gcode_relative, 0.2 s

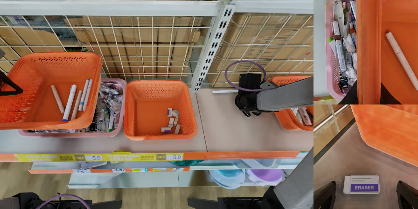R 406 -459 22, 39 -74 -55, -87 -49 3, 67. L 307 402 221, 36 -21 -91, 3 -97 23, 13. Camera 53 4 553, 53 -2 -85, -1 -100 1

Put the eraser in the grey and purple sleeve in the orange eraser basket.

T1 G91 G1 X1.4 Y-2.8 Z-5.2 A0.0 B0.0 C0.0 S67.5
T2 G91 G1 X0.0 Y0.0 Z0.0 A0.0 B0.0 C0.0 S0.0
